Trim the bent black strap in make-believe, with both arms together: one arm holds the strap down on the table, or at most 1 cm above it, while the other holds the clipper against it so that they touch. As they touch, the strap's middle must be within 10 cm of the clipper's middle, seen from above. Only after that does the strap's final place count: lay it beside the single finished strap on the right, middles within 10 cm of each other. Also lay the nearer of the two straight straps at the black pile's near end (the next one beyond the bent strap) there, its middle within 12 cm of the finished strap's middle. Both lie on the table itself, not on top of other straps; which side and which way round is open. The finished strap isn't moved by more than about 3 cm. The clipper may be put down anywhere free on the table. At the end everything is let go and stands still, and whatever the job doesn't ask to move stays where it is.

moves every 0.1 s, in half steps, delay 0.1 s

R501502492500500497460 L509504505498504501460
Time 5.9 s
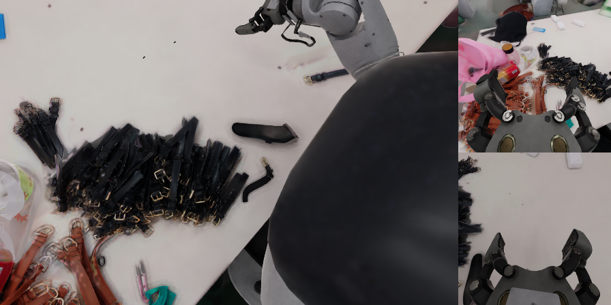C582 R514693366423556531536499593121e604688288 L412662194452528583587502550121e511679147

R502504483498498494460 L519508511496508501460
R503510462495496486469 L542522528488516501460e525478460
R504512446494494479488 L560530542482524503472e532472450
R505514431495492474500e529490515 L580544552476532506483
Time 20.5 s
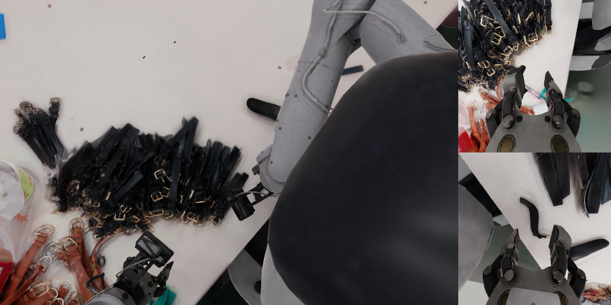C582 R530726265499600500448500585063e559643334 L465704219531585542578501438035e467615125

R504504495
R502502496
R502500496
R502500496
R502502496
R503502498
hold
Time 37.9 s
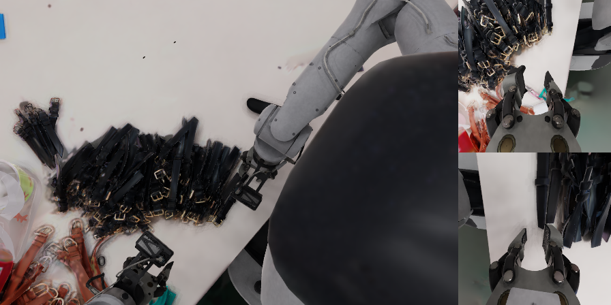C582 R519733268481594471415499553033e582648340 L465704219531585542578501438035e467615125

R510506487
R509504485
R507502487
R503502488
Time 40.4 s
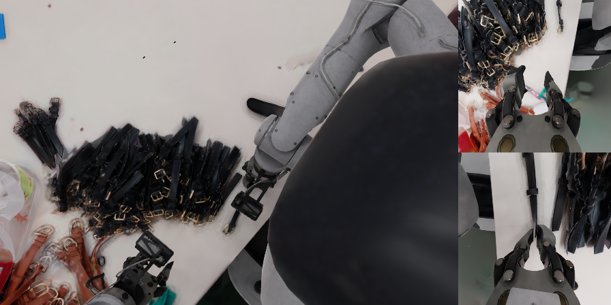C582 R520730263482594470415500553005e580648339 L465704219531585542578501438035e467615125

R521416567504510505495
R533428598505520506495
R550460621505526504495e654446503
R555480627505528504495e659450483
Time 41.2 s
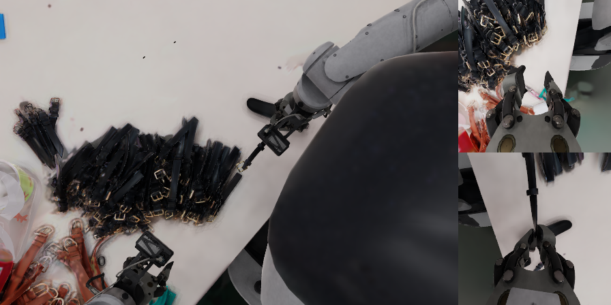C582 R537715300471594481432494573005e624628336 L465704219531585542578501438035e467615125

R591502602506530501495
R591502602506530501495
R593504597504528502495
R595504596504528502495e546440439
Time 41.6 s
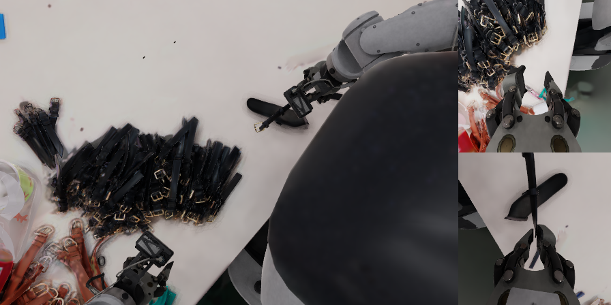C582 R553715320465593490447490584005e642617323 L465704219531585542578501438035e467615125

R598504594504530499495e532442447
R599504595506528498495
R595506593506528501495
R595508593504528502495
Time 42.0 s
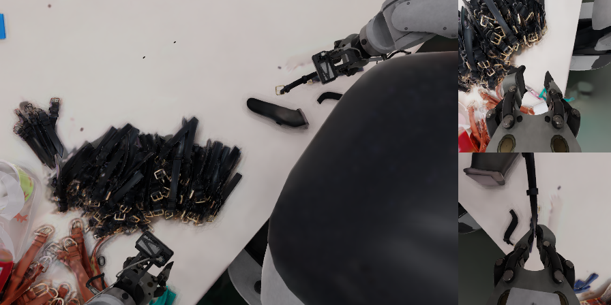C582 R571715339463593500464486592005e649608313 L465704219531585542578501438035e467615125

R586526582503518500495
R576542575502510499495
R551558549e478514537
R533566530e474518545
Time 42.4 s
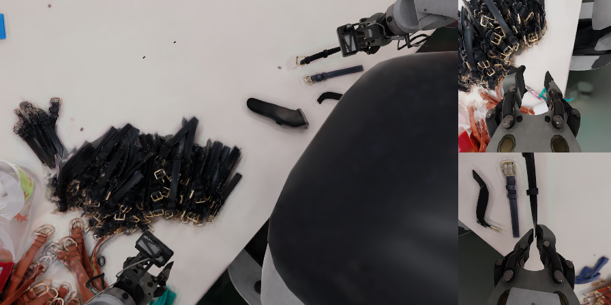C582 R587721356462592506476483596005e650607312 L465704219531585542578501438035e467615125

R516560508
R510550503
R502530499
R500520497
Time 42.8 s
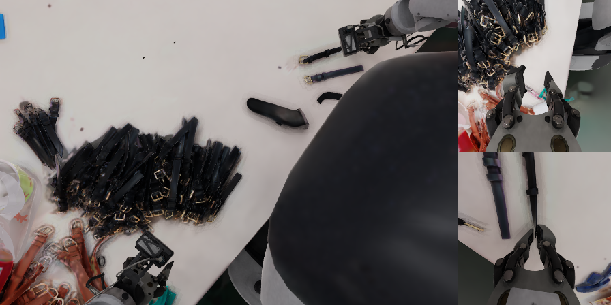C582 R591731359463593506476484596005e646610318 L465704219531585542578501438035e467615125

R498508497
R498504494
R498502494
R498502494
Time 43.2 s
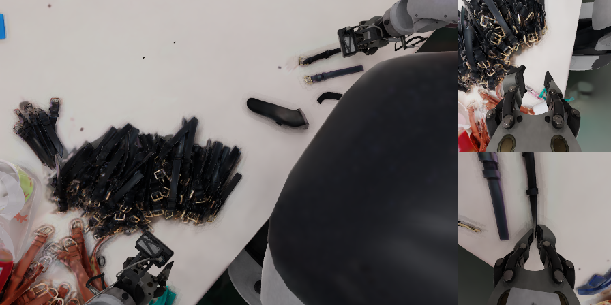C582 R591732359463593506476484596005e645611319 L465704219531585542578501438035e467615125

R496502495
R496502495
R496502495
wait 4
R500500500500500500527
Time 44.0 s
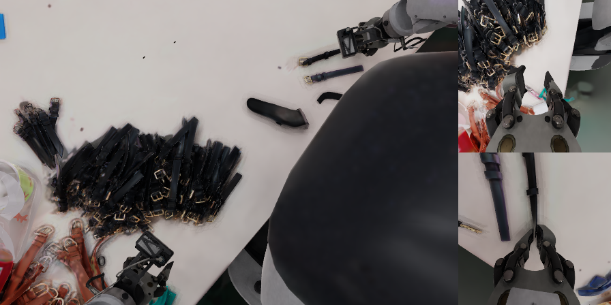C582 R590733359463593505475484596005e645611319 L465704219531585542578501438035e467615125

R500500500500500500527
R500500500500500500521
R500500500500500500505
hold
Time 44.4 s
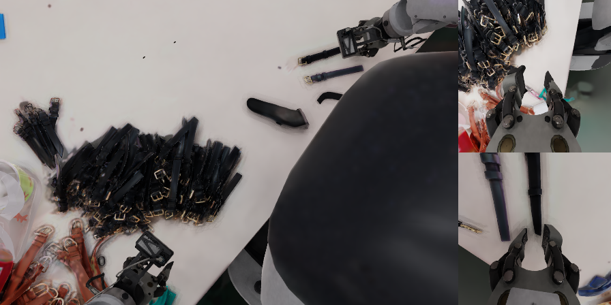C582 R590733359463593505475484596031e645611319 L465704219531585542578501438035e467615125

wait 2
R500484500
R500470500
R504432512
R505400519
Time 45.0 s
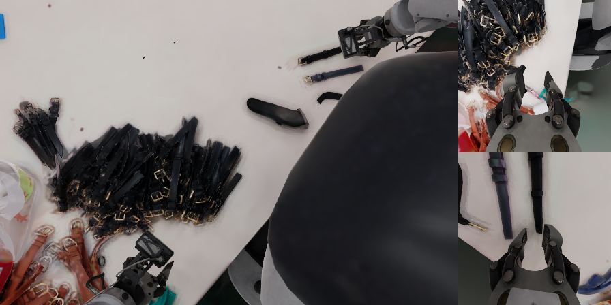C582 R591729358463593504474486596031e646609317 L465704219531585542578501438035e467615125

R506398534
R508412537
R508442529
R504464522e500480490
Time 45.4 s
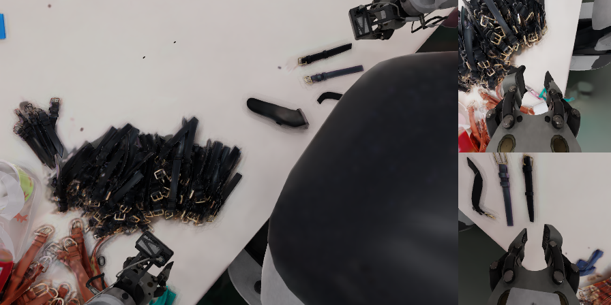C582 R592712362463593504475486596031e650603310 L465704219531585542578501438035e467615125

R503484510e497486500
R505494506
R502496503
R501496504
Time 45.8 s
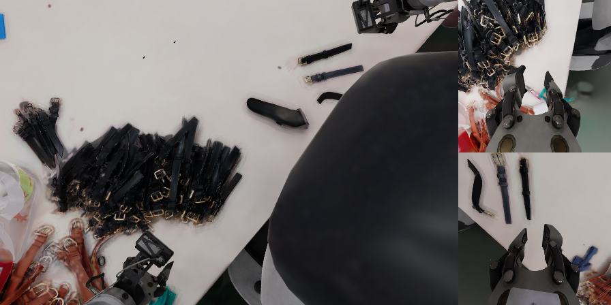C582 R592709363463593505475485596031e650601309 L465704219531585542578501438035e467615125

R502496503
R502496503
R502498503
hold
hold
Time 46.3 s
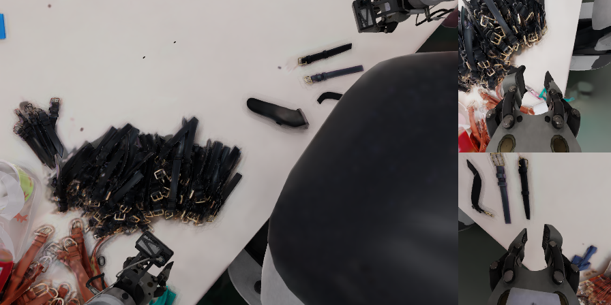C582 R592709363463593505475485596031e650601309 L465704219531585542578501438035e467615125

hold
hold
hold
hold
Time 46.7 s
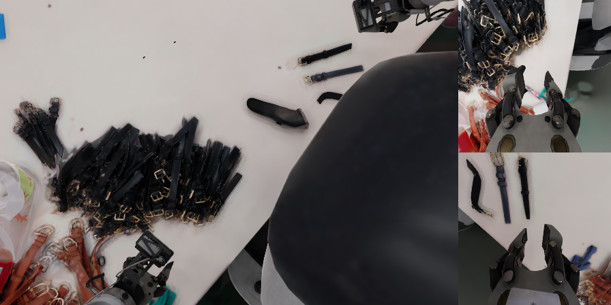C582 R592709364463593505475484596031e650601309 L465704219531585542578501438035e467615125

hold
hold
hold
hold
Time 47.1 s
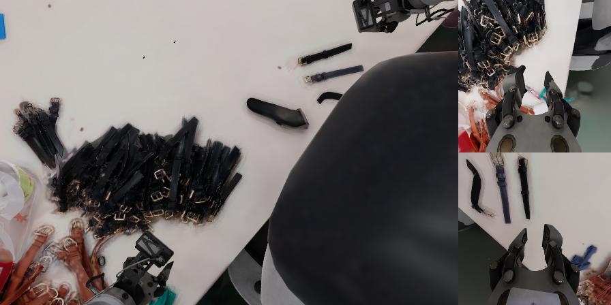C582 R592709364463593505475484596031e650601309 L465704219531585542578501438035e467615125

hold
hold
hold
hold
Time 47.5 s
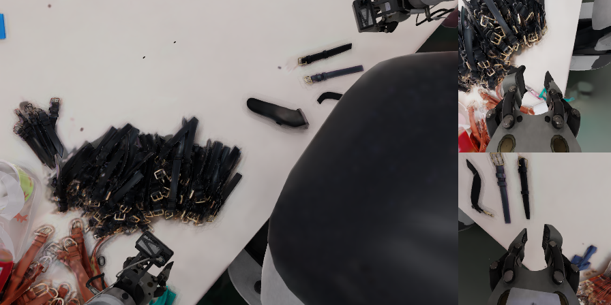C582 R592709364463593505475484596031e650601309 L465704219531585542578501438035e467615125

done
